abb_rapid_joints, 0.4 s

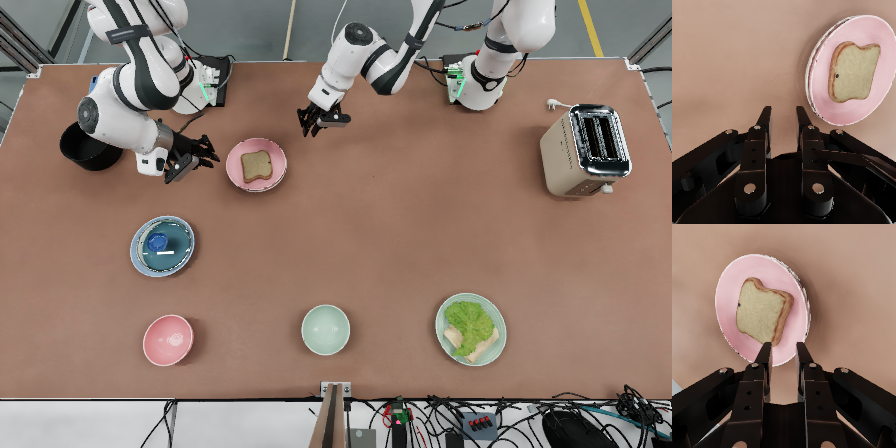R joints 18 -10 -4 -150 31 129 -39, 348 -354 166, -22 37 -90, 46 -77 -43, 24. L joints -85 19 13 -129 -29 170 -62, 235 -69 143, 11 -40 -91, 24 -87 42, 25. Camera 863 22 1042, -34 -1 -94, 0 100 -1
T_ROB_R: MoveAbsJ [17.6,-9.8,-3.9,-150.5,31.1,128.5,-39.3], vmax, fine, tool0;
T_ROB_R: g_MoveTo 23.8;
T_ROB_L: MoveAbsJ [-84.8,18.8,12.7,-128.8,-28.6,170.5,-61.7], vmax, fine, tool0;
T_ROB_L: g_MoveTo 24.8;

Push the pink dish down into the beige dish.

T_ROB_R: MoveAbsJ [17.7,-9.6,-3.9,-150.9,31.2,128.9,-39.3], vmax, fine, tool0;
T_ROB_R: g_MoveTo 24.2;
T_ROB_L: MoveAbsJ [-85.3,18.0,13.2,-129.4,-27.8,170.1,-63.1], vmax, fine, tool0;
T_ROB_L: g_MoveTo 24.3;
